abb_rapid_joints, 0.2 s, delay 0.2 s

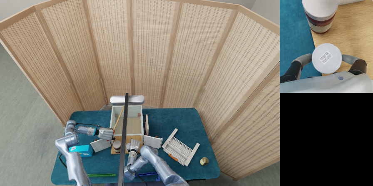R joints 104 -119 18 -79 25 100 -22, 380 37 107, 17 40 -90, 97 -22 8, 56, tips 7 93 125, 0 139 145, -13 85 74, -31 81 76, -47 82 64. L joints -72 -70 35 -43 118 97 -2, 410 187 234, 38 -12 -92, -27 -96 1, 39, tips -13 88 119, 2 122 148, 13 71 73, 29 75 69, 47 77 66. Camera -111 -37 1283, 69 -1 -73, 0 -100 1
T_ROB_R: MoveAbsJ [104.0,-119.5,17.6,-79.3,25.3,100.0,-21.7], vmax, fine, tool0;
T_ROB_R: g_MoveTo 56.4;
T_ROB_R: Set_thumb [7.3,93.3,125.4];
T_ROB_R: Set_index [-0.4,139.1,144.6];
T_ROB_R: Set_middle [-12.8,85.2,74.4];
T_ROB_R: Set_ring [-31.4,81.3,76.1];
T_ROB_R: Set_little [-47.4,81.7,64.2];
T_ROB_L: MoveAbsJ [-72.4,-69.8,35.1,-42.5,117.9,97.0,-2.0], vmax, fine, tool0;
T_ROB_L: g_MoveTo 39.2;
T_ROB_L: Set_thumb [-13.4,88.4,118.6];
T_ROB_L: Set_index [1.6,122.0,147.6];
T_ROB_L: Set_middle [13.4,70.8,73.5];
T_ROB_L: Set_ring [29.5,75.1,68.9];
T_ROB_L: Set_little [47.3,76.6,66.1];

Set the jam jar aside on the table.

T_ROB_R: MoveAbsJ [102.4,-117.2,14.9,-83.9,23.1,99.7,-20.3], vmax, fine, tool0;
T_ROB_R: g_MoveTo 12.1;
T_ROB_R: Set_index [-0.4,139.6,144.6];
T_ROB_L: MoveAbsJ [-74.0,-66.2,35.6,-48.1,118.6,96.4,-0.2], vmax, fine, tool0;
T_ROB_L: g_MoveTo 81.5;
T_ROB_L: Set_thumb [-13.3,82.8,125.4];
T_ROB_L: Set_index [0.3,131.5,149.2];
T_ROB_L: Set_little [47.4,76.6,66.2];
